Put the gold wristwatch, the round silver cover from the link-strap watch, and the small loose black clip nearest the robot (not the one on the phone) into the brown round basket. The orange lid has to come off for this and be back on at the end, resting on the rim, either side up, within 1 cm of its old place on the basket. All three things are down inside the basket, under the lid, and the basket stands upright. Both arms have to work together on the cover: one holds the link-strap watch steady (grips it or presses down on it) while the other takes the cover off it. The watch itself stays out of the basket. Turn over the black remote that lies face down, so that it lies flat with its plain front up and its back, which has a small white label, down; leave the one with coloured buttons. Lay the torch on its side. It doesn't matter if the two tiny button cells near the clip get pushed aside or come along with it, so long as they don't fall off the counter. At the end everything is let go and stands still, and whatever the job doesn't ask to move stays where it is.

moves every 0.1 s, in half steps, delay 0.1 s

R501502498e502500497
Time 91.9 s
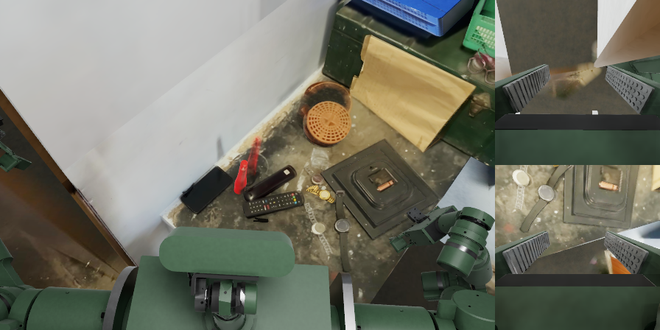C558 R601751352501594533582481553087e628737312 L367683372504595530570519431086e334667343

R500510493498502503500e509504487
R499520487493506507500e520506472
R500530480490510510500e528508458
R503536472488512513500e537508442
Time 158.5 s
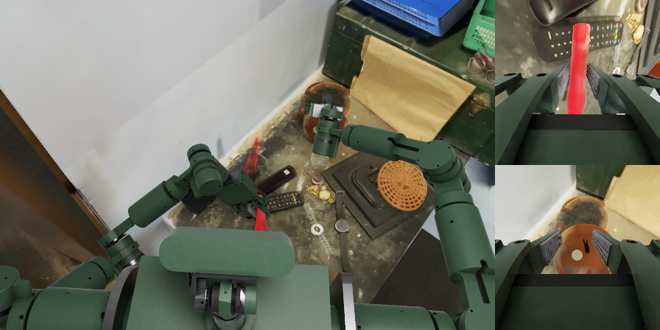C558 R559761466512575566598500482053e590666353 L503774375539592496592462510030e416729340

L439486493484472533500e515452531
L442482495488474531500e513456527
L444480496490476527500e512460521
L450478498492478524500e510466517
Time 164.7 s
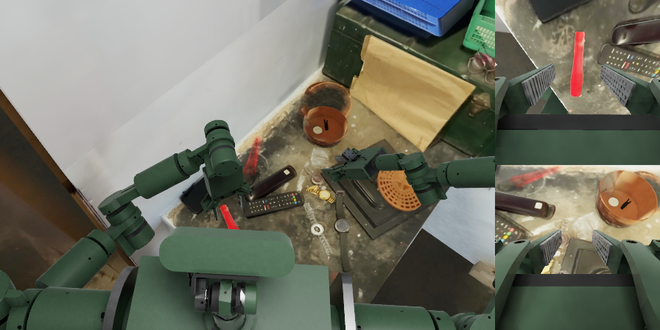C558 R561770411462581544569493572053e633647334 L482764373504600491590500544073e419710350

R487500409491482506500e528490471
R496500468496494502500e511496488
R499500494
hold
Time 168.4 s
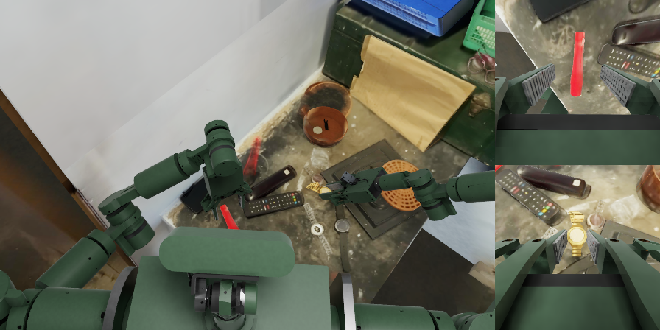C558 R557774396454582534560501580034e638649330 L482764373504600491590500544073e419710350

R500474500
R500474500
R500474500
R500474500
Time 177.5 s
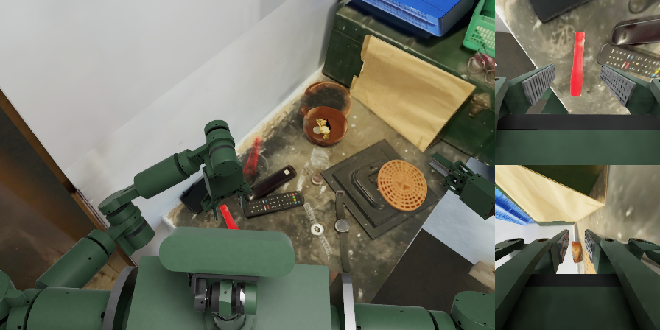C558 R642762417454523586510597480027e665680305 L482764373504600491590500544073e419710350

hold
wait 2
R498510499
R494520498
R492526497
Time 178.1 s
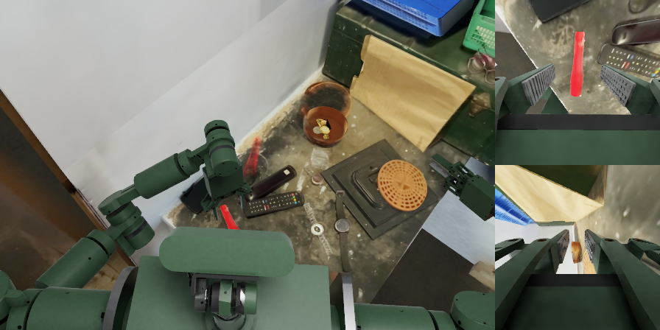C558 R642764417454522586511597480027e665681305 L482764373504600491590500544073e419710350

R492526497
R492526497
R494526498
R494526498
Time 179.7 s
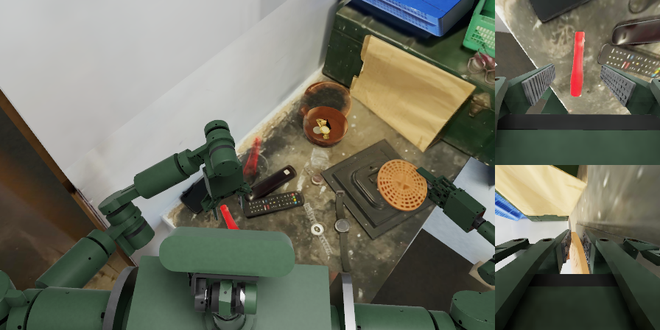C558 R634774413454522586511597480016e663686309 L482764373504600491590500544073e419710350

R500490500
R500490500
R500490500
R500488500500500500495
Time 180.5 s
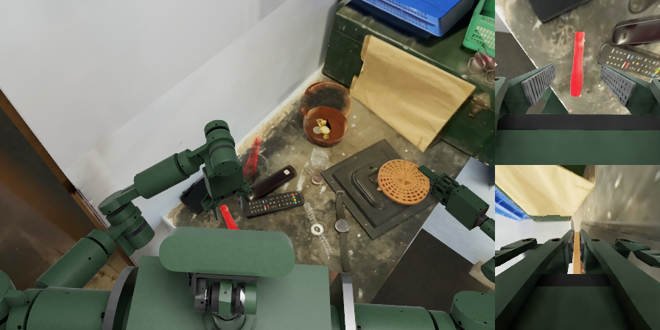C558 R634770413454522586510597480008e664682307 L482764373504600491590500544073e419710350

R500490500500500500495
R500484500500500500505
R500478500
R500476500
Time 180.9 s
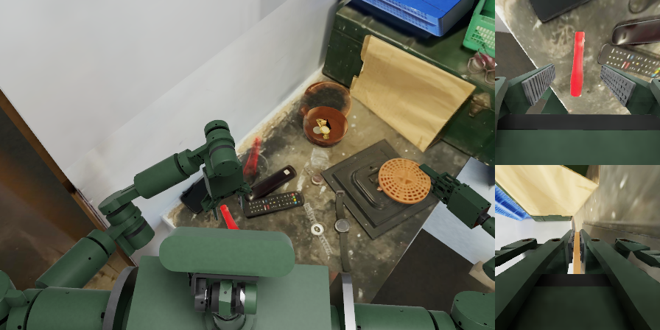C558 R634767413454522586511597480008e665680305 L482764373504600491590500544073e419710350

R500476500
R500476500
R500476500
R500486500
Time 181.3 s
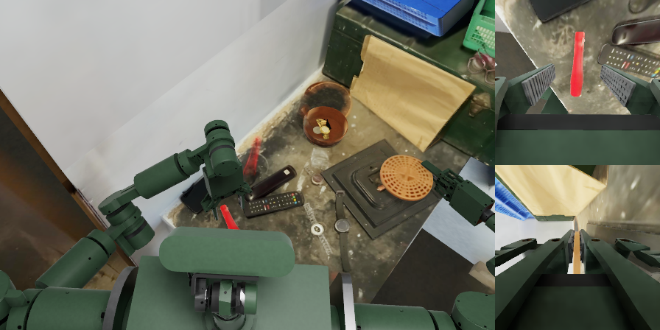C558 R634762413454522586511597480008e666677303 L482764373504600491590500544073e419710350

R500496500
hold
hold
R497500510e498502506
R491504540501504498500e490512525
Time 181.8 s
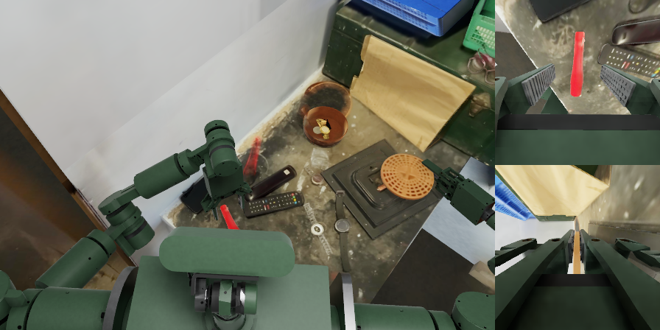C558 R634762413454523586511597480008e665677305 L482764373504600491590500544073e419710350

R479508576505508496500e479522546
R461510605505508496500e466530567
R443510624505510496500e452532581
R421504633504510498500e438532589
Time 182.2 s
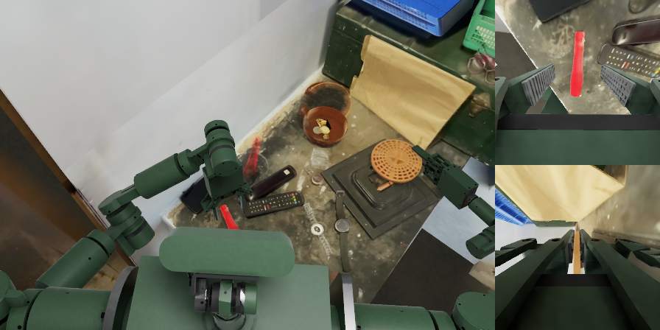C558 R628764431461521589512598482008e660681314 L482764373504600491590500544073e419710350

R403500632502510501500e427526591
R387494623502508501500e418522589
R374492609498506503500e414514581
R372490588496504505500e416508568
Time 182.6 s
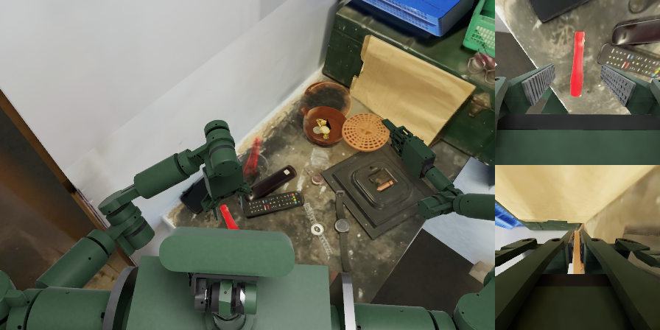C558 R605764461468522592510598481008e643686333 L482764373504600491590500544073e419710350

R383488566496502505500e425504552
R406490545e441502537
R441492524499500502500e465500521
R477496508e487498508
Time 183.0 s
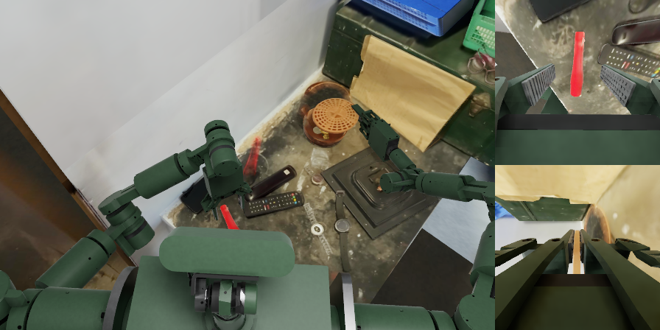C558 R585762471469523592508597479008e631687343 L482764373504600491590500544073e419710350

R496498502
hold
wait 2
R497510493
R497520488
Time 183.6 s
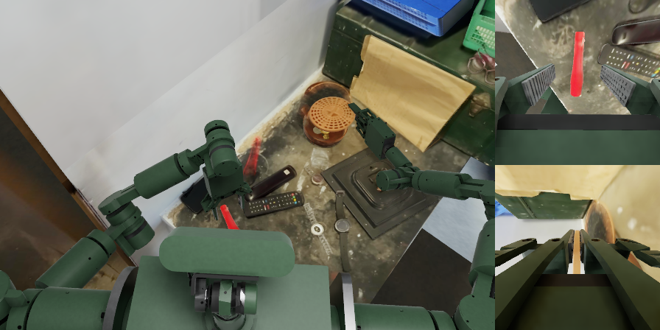C558 R585763471469523592508597479008e629688343 L482764373504600491590500544073e419710350

R496524492
R498526499
R500520500499500502514
R500512500
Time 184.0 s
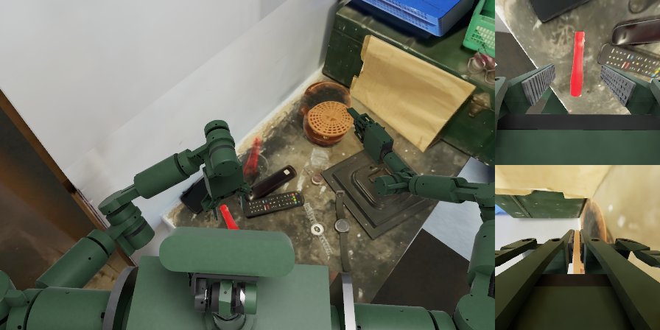C558 R585768470469523592507597478010e628690344 L482764373504600491590500544073e419710350

R500512500e485504507
R500514500500500500495e485506507
R498514499
R498514499
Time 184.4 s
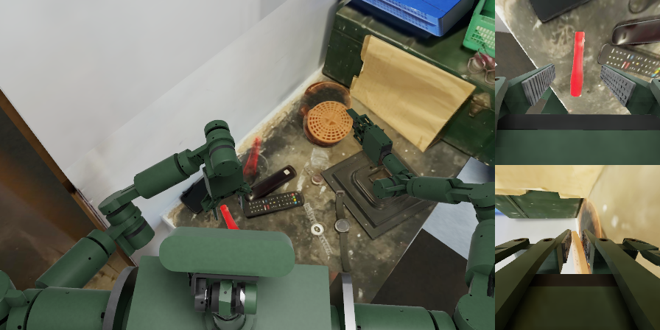C558 R585770470468523592507597478013e626692344 L482764373504600491590500544073e419710350

R500512500500500500509
R500512500500500500509
R500508500500500500510
R498504499500500500506
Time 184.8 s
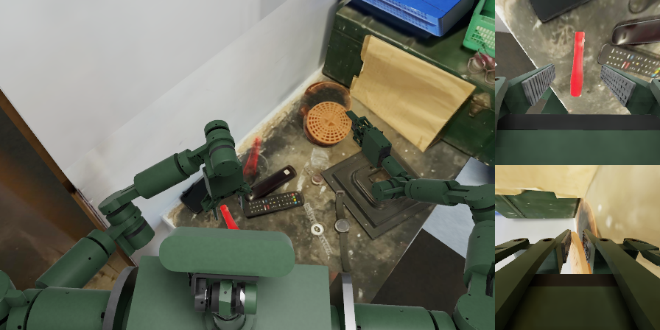C558 R585773470468523592507597478022e625694344 L482764373504600491590500544073e419710350

R510500503
R521500508
R526500509
R526500509
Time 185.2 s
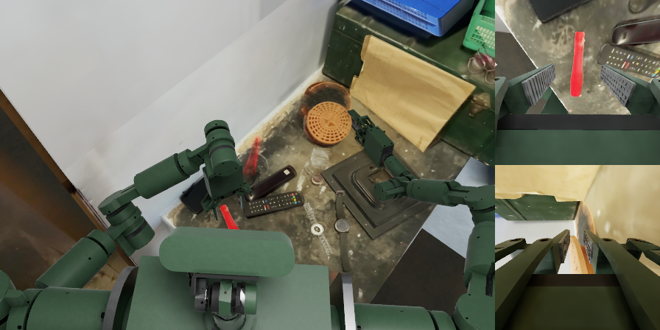C558 R588773471468523592507597478025e626694344 L482764373504600491590500544073e419710350

R521490508
R515482506
R508476503500500500510
R503476500500500500510
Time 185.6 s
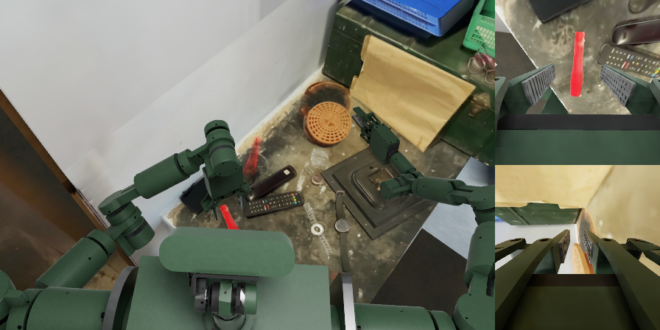C558 R591769472468523592507597478027e627693343 L482764373504600491590500544073e419710350

R502476501500500500515
R502476501500500500510
R502474501501500498515
R502474501501500498510
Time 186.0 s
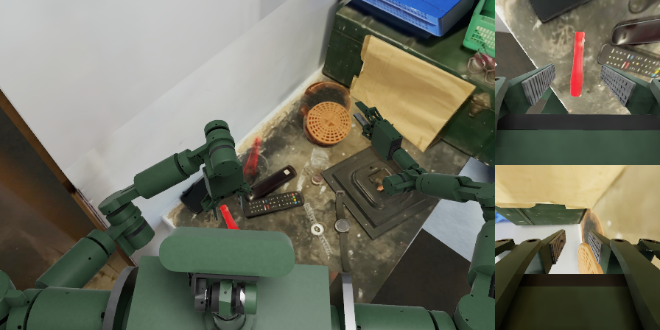C558 R591764472469523592507597478043e629688343 L482764373504600491590500544073e419710350

R502476501502500501515
R503476500500500500510
R503486500500500500507
R502494501
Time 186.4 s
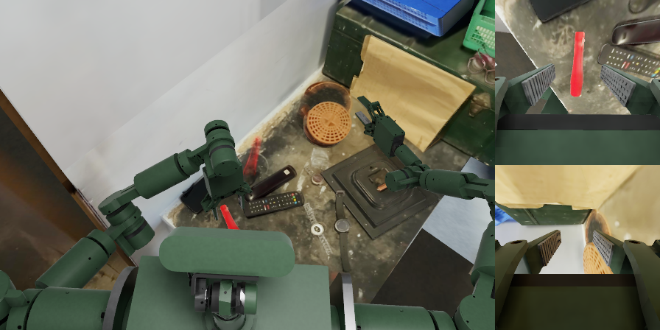C558 R592760472468522592507597479056e631685343 L482764373504600491590500544073e419710350

hold
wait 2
R487496501502496497500e496498502
R451488499508486486500e483494510
R404480497513470472500e467488518
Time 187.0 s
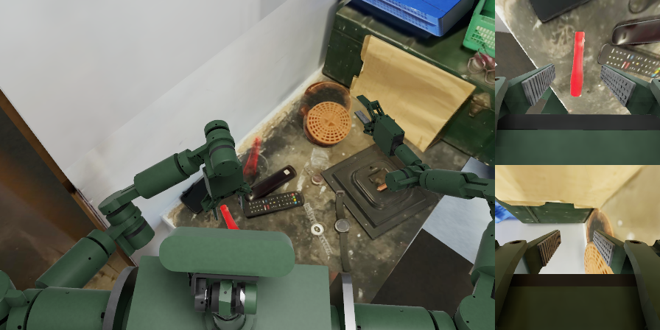C558 R587759472465521591513598482056e628684344 L482764373504600491590500544073e419710350

R358470489522456459500e450482525
R319464473532444449500e435476529
R290466450538432441500e421470532
R277474423545424434500e409462528
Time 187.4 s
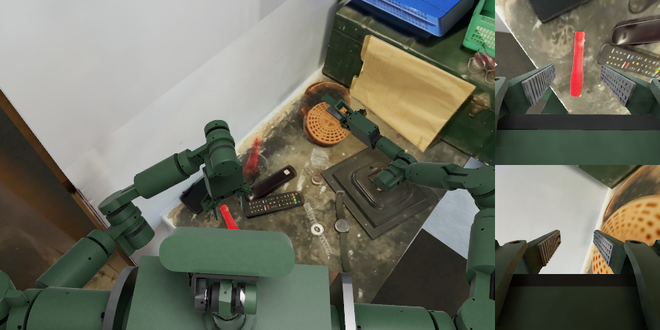C558 R550752466438521575549586516056e615679349 L482764373504600491590500544073e419710350

R281490394551414429500e400458522
R301510369554408425500e393454514
R338534351555404424500e390450505
R388552348555402424500e392452496
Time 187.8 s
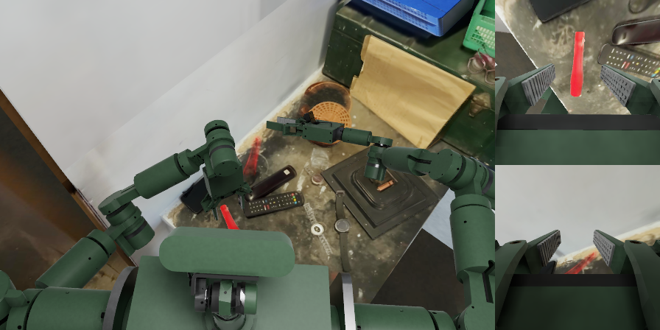C558 R507755438416542534549535580056e594670352 L482764373504600491590500544073e419710350

R445564361552402424500e395454488
R497568384547406425500e401458480
R541560416541414426500e408460473
R571542450537426431500e419462472
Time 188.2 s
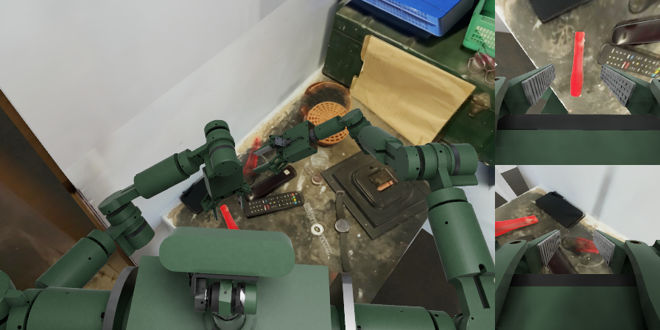C558 R505769413439580501487489599057e573661349 L482764373504600491590500544073e419710350

R582520478532438439500e432466471
R578504495523450448500e445478473
R563496506516464460500e461486479
R537494507511480478500e478492489
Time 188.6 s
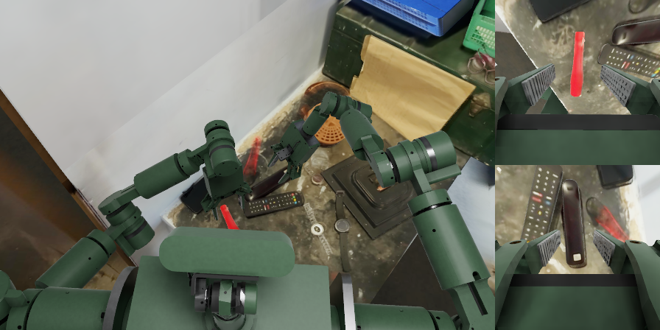C558 R520771410472596500449485585057e562656344 L482764373504600491590500544073e419710350

R512496504503494492500e492494494
hold
hold
hold
